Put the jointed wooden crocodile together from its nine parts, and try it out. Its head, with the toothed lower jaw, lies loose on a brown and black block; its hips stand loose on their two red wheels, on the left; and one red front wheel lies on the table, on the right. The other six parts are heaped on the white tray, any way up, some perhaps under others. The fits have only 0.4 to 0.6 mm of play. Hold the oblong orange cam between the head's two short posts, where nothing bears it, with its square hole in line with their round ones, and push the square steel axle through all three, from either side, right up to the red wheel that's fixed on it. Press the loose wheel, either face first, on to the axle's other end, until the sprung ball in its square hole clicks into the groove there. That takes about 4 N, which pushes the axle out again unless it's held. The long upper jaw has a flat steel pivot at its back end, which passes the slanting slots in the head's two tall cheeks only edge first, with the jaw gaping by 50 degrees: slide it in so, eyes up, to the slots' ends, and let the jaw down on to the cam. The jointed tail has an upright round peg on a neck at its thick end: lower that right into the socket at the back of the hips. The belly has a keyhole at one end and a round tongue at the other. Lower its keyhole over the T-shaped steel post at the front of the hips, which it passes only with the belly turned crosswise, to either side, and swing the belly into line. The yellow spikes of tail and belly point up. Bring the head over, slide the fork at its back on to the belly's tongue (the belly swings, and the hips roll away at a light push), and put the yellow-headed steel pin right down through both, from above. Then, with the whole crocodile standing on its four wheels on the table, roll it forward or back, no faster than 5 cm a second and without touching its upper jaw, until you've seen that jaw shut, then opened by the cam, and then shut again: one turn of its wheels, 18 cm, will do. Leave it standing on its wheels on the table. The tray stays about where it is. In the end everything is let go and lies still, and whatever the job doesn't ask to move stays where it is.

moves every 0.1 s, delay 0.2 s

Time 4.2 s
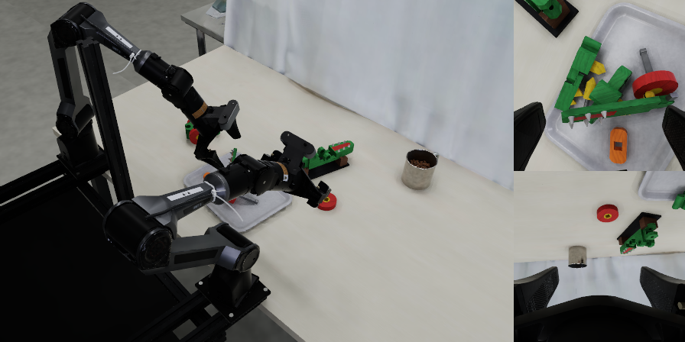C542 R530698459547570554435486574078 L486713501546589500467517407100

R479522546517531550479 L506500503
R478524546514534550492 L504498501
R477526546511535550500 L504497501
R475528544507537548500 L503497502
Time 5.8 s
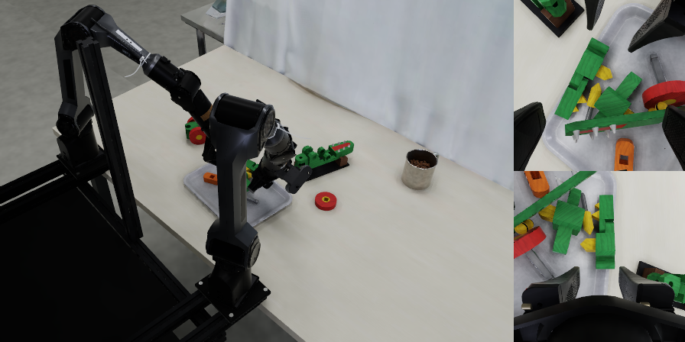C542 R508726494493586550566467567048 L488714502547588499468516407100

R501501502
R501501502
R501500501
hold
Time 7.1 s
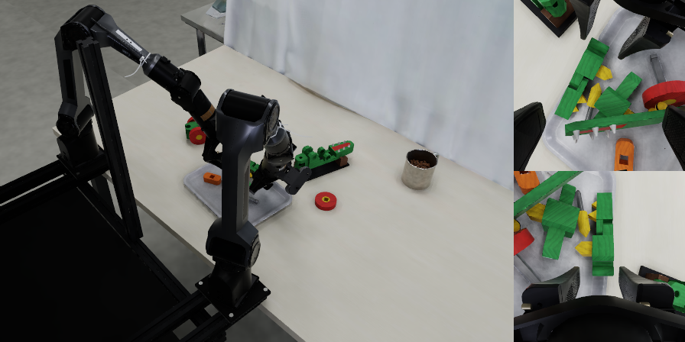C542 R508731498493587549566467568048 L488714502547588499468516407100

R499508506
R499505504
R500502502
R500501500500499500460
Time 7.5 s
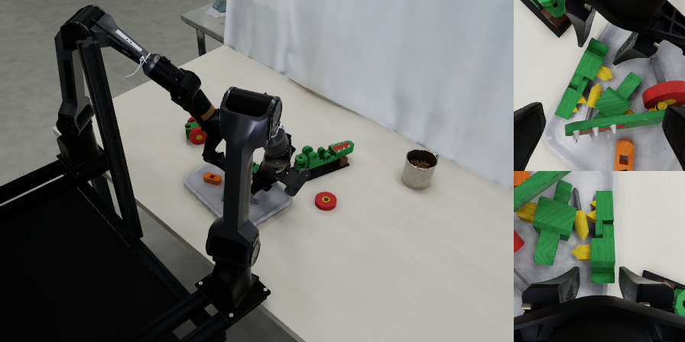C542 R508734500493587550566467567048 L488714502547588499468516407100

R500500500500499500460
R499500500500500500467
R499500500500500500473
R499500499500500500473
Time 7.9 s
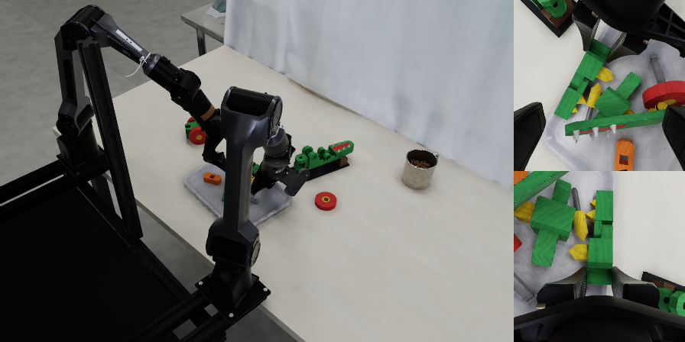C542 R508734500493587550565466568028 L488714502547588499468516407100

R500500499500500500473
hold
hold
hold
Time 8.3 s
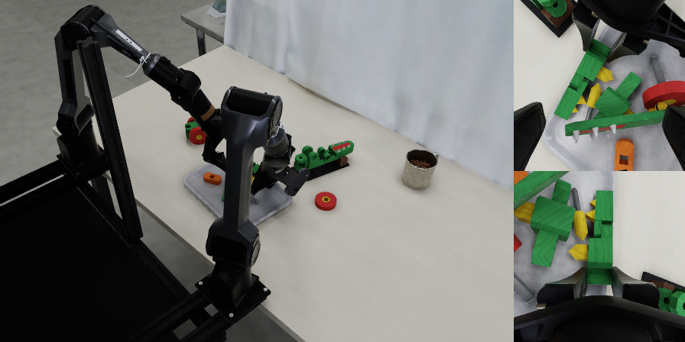C542 R508734500493587550565466568028 L488714502547588499468516407100

hold
R495493499500499502490 L505492507502502496500
R491486499500499504490 L511485513505504492500
R494475500500500504490 L520470529513511484460
R497466501501501503490 L526457542520517476460
R497452516506511512490 L524448552529526472460
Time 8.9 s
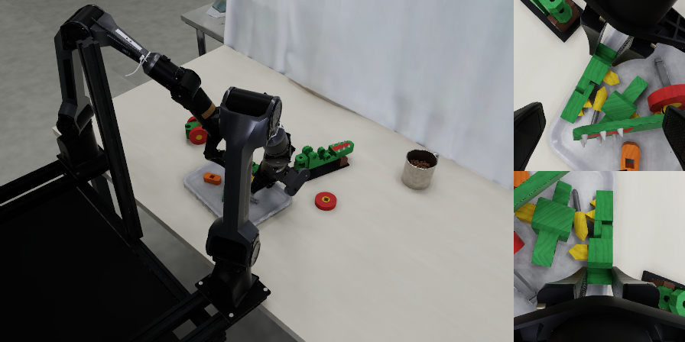C542 R507732499492587549567468567028 L491711505553585501466522408086

R496442531511522523490 L519446555537531470464
R492440538511530535490 L507451547543535473476
R489443538510533542490 L497457538545537475491
R486452531506531544490 L483471521545539480500
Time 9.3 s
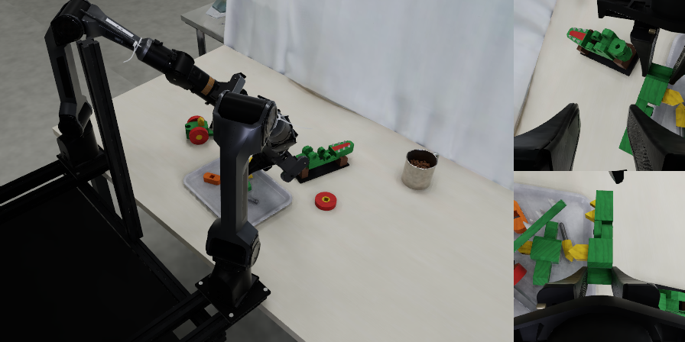C542 R506715509485579560586481547028 L499692525581558505455568443031

R485458526503528544490 L474481510545540484500
R486469519500522538490 L467497496538538489500
R488479514499517533490 L463508487532536492500
R491490508497511525490 L471518486522527497500
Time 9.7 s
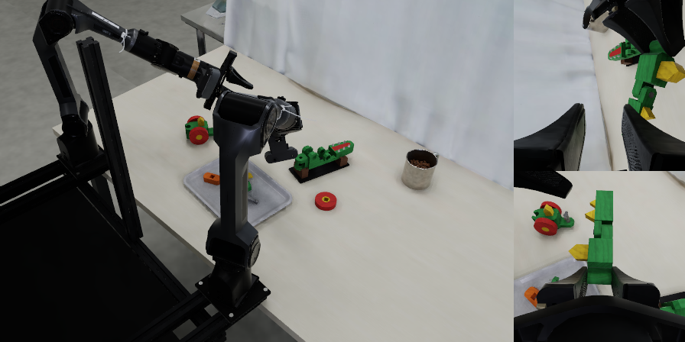C542 R503704517474568568597516520028 L493685530590543493457590495031

R493497503497508518490 L480521487514519500500
R496498501498504511490 L494519493507509502500
R497498501499502507490 L503518497503503503500
R498498500500501504490 L504515499501500503500
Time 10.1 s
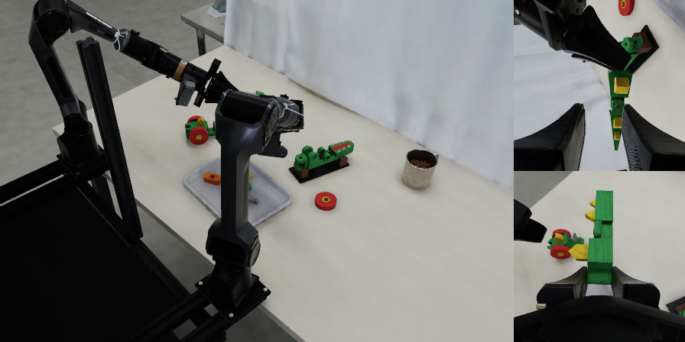C542 R501702519469565570593535509028 L486689526588542479463590523031

R498497500500500503490 L503510501
R498497500500500503490 L501506501
R498498500 L501505501
R498498500 L500505501
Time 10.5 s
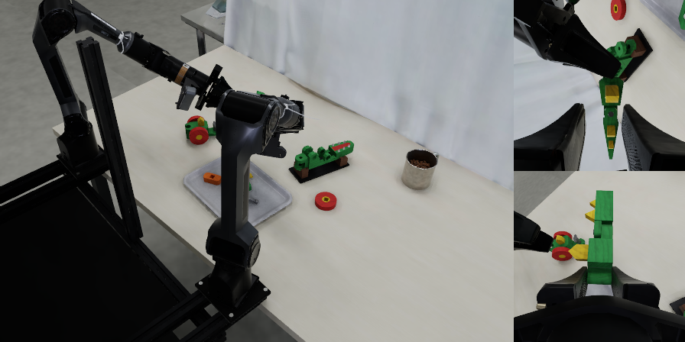C542 R501702519468564570593537509028 L487692526588543479462589525031

R499498500 L500505501
L500504501
L500503501
L500502500
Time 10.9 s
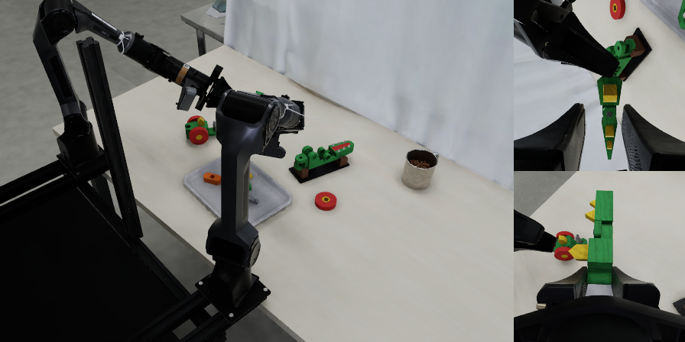C542 R500702519467564570592539509028 L487693526587544479461589524031

hold
hold
hold
L505505497499499501500
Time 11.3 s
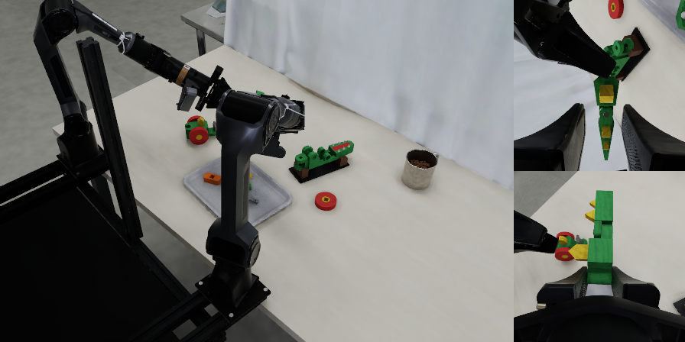C542 R501702519467564570592539509028 L487693526587544480460589524031

L510510494497498501500
L514511494
L517508496
L517505498
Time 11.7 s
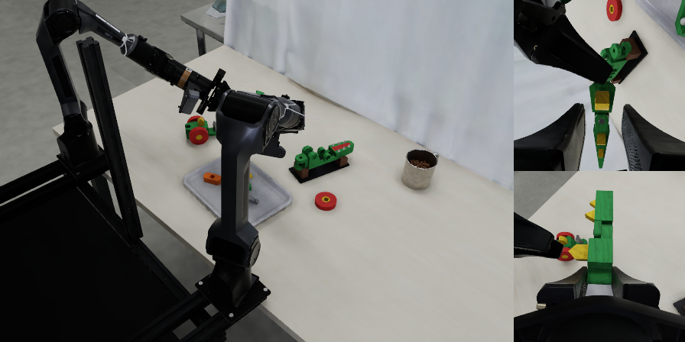C542 R501702519467564570592539509028 L490696524587546480458589520031

L515504498
L513503498
L512503498
L508501499
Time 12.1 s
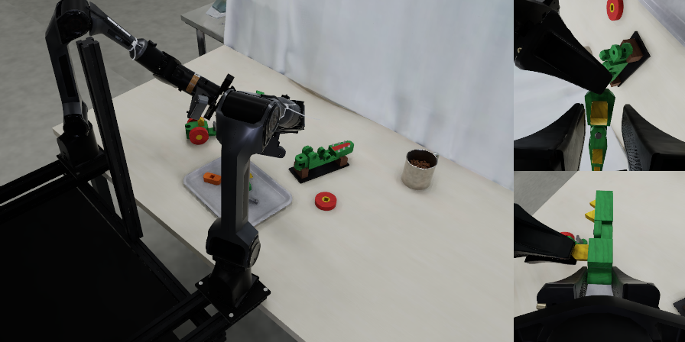C542 R501702519467564570592539509028 L494699524587546480458589520031

L504499500
L502498500501501499470
L501498500501501499470
L501498500501501499484
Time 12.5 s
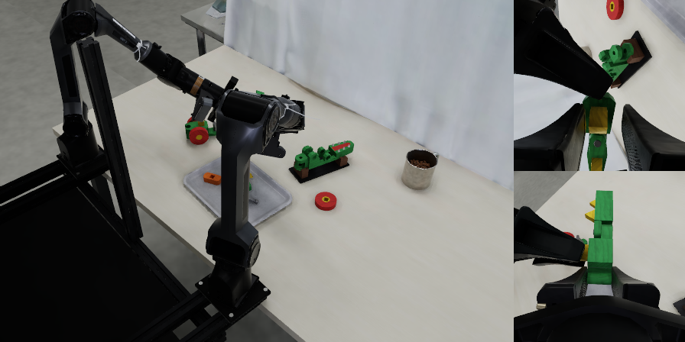C542 R500702519467564570592539509028 L496699523587545480458589520017

L500500501501501500488
L500500501501501500488
L500499500501500500488
hold
hold
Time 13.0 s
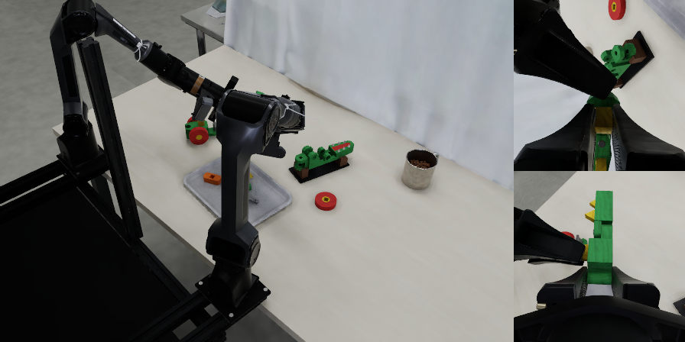C542 R501702519467564570592539508028 L496699523587545480459589520013

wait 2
R500500500500500500530
R500500500500500500530
R500500500500500500525
R500500500500500500506 L500498499
L501498498
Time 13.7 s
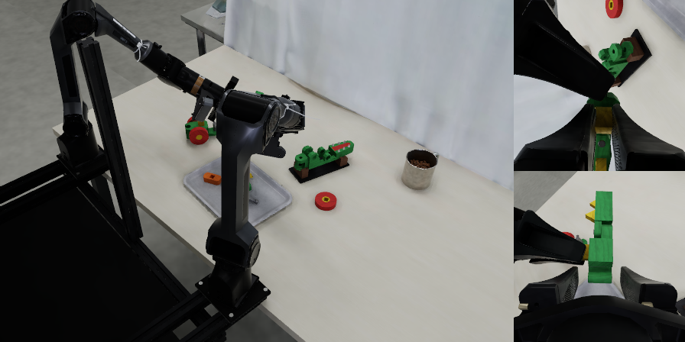C542 R501702519467564570592539508056 L496700524587546481458588521013

L501498498
L501498498
R502496490499499499500 L501498499
R503493481498498498500 L500498499
R506487474 L500498499
R508486470
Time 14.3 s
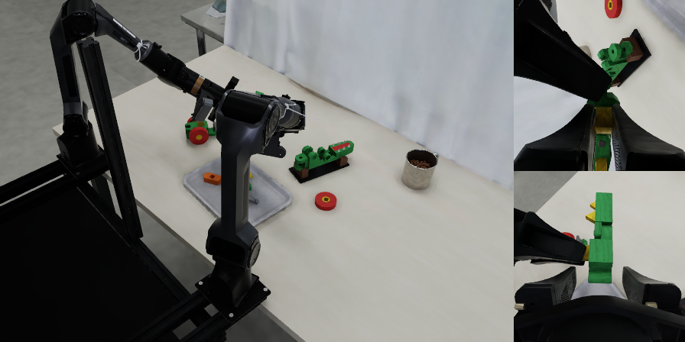C542 R502699517467564570592538509057 L496699524587546481458588522013

R507489475
R505493480
R501499487
R499502492
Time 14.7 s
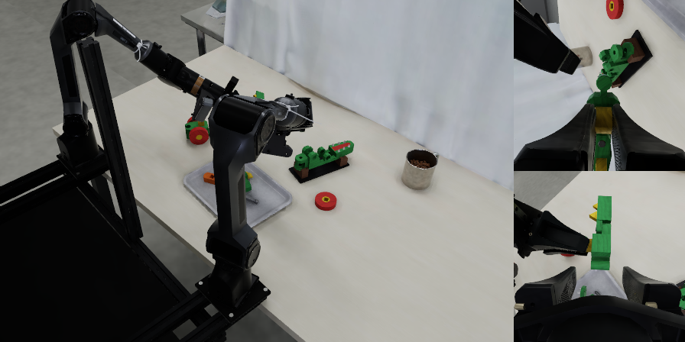C542 R504694511467564570592538509057 L496699523587546480458588522013

R499504494
R499504495
R499504495
R499504496
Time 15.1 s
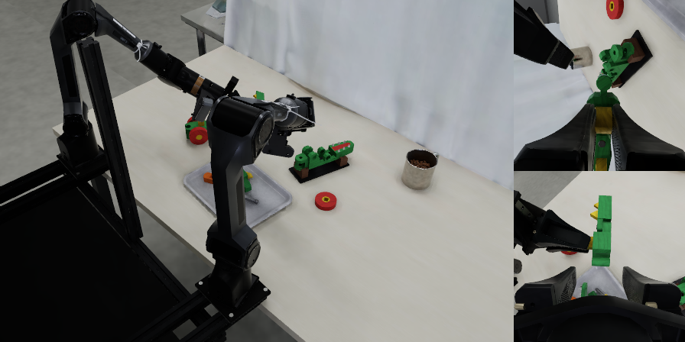C542 R504694510467564569592538510057 L496699523587546480458588522013

R499504497
R500502498
hold
hold
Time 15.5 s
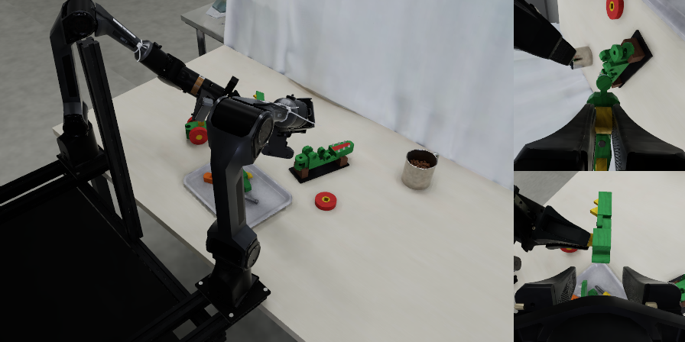C542 R504695509466565568592538509057 L496699523587546480458588522013

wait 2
R505503494500498494500 L501495511498495500490
R510505488500496488500 L501490521497489500490
R521509475499491474500 L498485543492476502490
R532512466498487463500 L494483563488465504490
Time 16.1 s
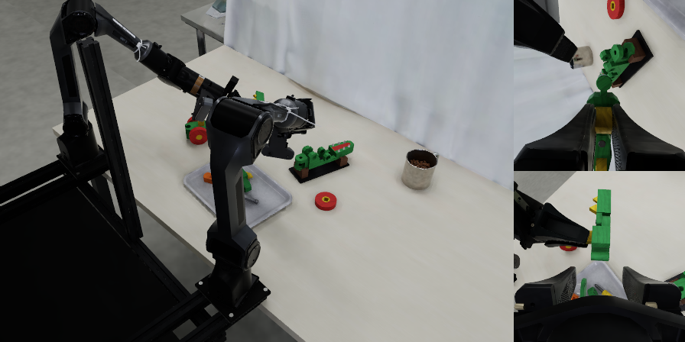C542 R505695507468566567593535511057 L496698524587545482458589519013

R543512458496483454500 L483486576480455506490
R549512454495480449500 L473489580475450508490
R551507452493477447500 L460498571470448509490
R552504451491476446500 L451505562467448509490
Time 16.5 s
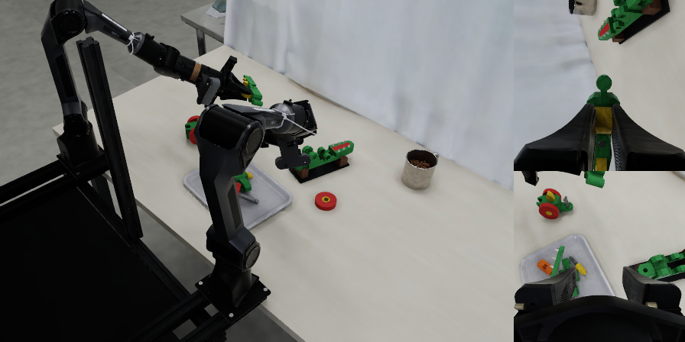C542 R514699494486579560596495528057 L493693545586549512453587483013

R550498452488475447500 L444514544464451510490
R550494452486475447500 L440520531462452510490
R545490457484475451500 L437526510459455511490
R541487461484476454500 L436530496457457512490
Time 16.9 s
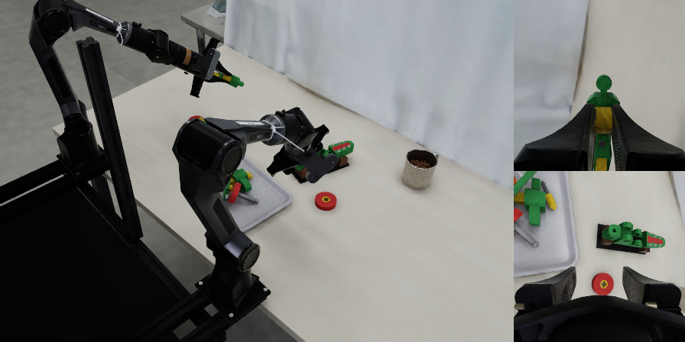C542 R530700475521584550564450558057 L474696562563570535475561425013

R533486469485480462500 L438534481458462514490
R527486475487483468500 L440538470459466515490
R520488484490488477500 L449537466466474515490
R515490491493491482500 L457533468473481514490
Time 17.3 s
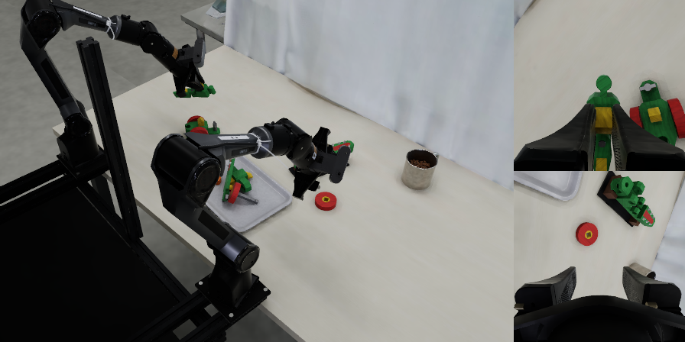C542 R539698463542580543529443577057 L456705558540589521508520402013

R510492497497494489500 L468529475481488511490
R507493501499496493500 L475527481487493510490
R505494503500497495500 L484525489493497507490
R504495504501498496500 L490524494496500505490
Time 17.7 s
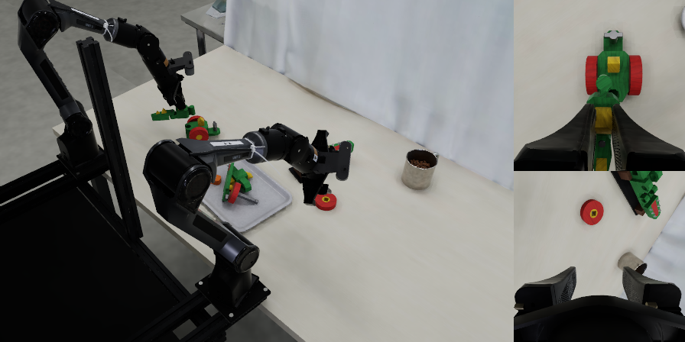C542 R541697460547578541520446581057 L448712551529595509520503402014

R504494504501498496500 L494519497497501504490
R504495505502498496500 L496512498498501503490
R503496504501498497500 L496508499499502503490
R502497503 L495507499499502503490
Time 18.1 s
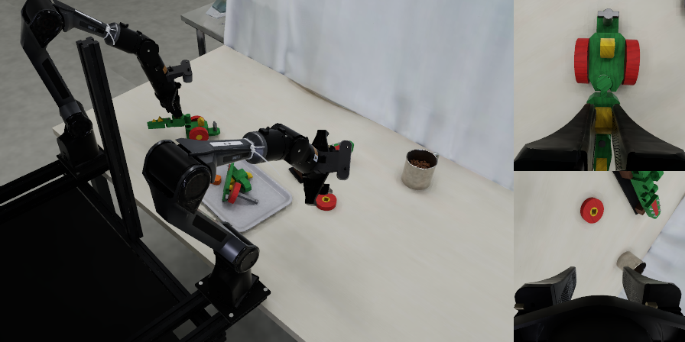C542 R542697461548577542519445581057 L446716550527596506522500402014

R501499501 L495507499499502503490
L495507499499501503490
L496506498
L497504499
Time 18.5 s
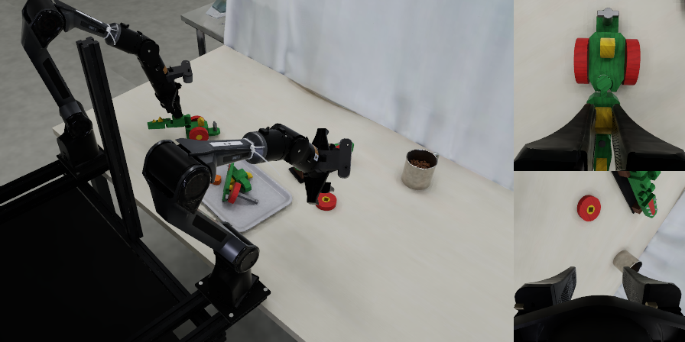C542 R542696461549576542516444582057 L446717550526596505521500402014

L498502499
hold
hold
hold
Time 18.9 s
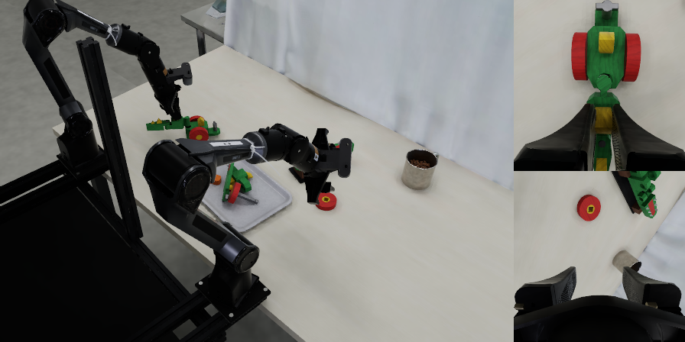C542 R542696461549576542516444582057 L445718549525597505521499402014

hold
L501499497500501500490
L503499495500502500490
L502499496
L502499497
L500500500
L499502503501499500490
L499503503
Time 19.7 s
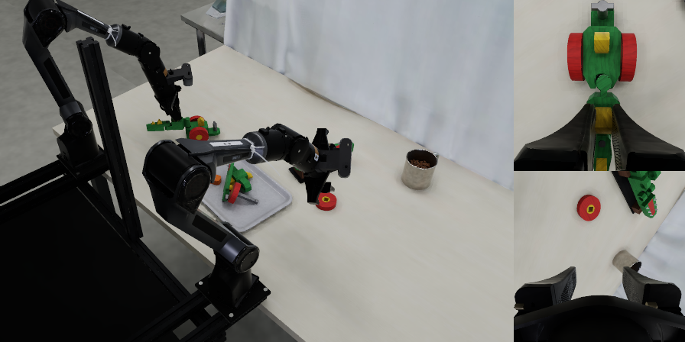C542 R542696461549576542516444582057 L445718549525597504520499402014

L499505502
L500505502
L501505502
L500507501
L499508500
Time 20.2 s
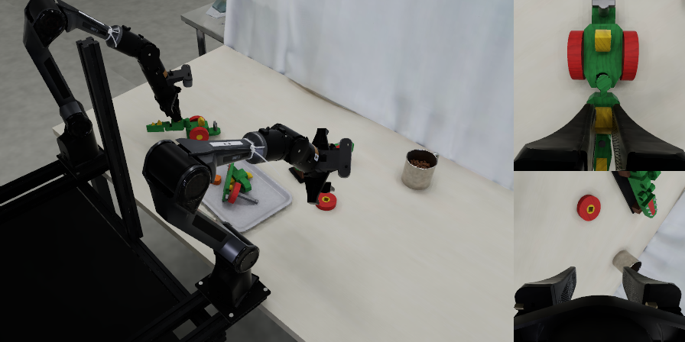C542 R542696461549576542516444582057 L446719549526596505520500402014

L498506499
L500503500
hold
hold
